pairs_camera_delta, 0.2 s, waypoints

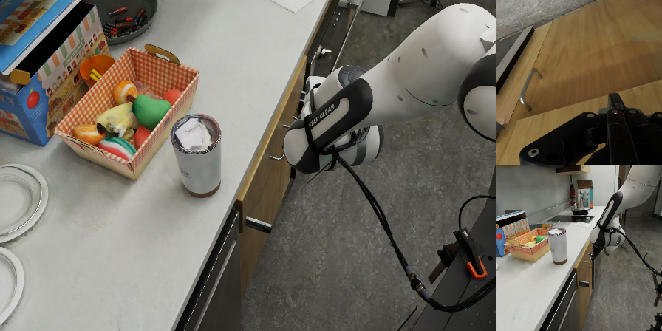R 110 -46 1204, -24 31 92, -70 60 -39, 0. Camera 1041, 0 -56 -83

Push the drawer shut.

position x=-19 y=-6 z=+2 rotation rx=+0.1 ry=-0.4 rz=+2.0
